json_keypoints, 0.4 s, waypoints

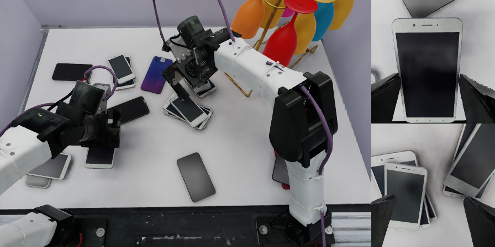R 418 -32 79, 30 32 -90, 73 -69 0, 90. L 238 222 86, 44 0 -90, -4 -100 -3, 78. Camera -5 -6 704, 42 -1 -91, -1 -100 1
{"right": {"points": [382.5, -70.2, 186.9, 378.0, 5.8, 79.0, 458.0, -69.6, 78.6]}, "left": {"points": [184.8, 221.5, 193.2, 235.7, 172.8, 84.3, 240.0, 271.1, 86.8]}}

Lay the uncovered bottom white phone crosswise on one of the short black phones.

{"right": {"points": [338.8, -64.9, 180.1, 325.1, 12.4, 74.1, 415.4, -49.9, 73.8]}, "left": {"points": [253.4, 259.4, 205.1, 306.9, 224.5, 99.4, 313.0, 282.3, 99.4]}}
